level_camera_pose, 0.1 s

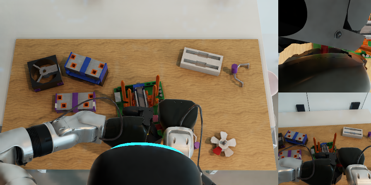R 56 820 254, -25 97 -1, -18 -4 98, 12, tips -29 75 133, -27 94 125, -56 40 57. L 12 775 247, 44 65 63, 82 0 -57, 12, tips -1 73 129, 3 91 131, 43 42 57. Camera 859, -1 92 38, 100 1 0
R514705313475597499482496598012t500500500i500500500m500500500 L503694312544565563582500443012t500500500i500500500m500500500

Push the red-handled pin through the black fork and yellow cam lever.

R514705313475597499482497598000 L503694312544565562582499443000i500501500
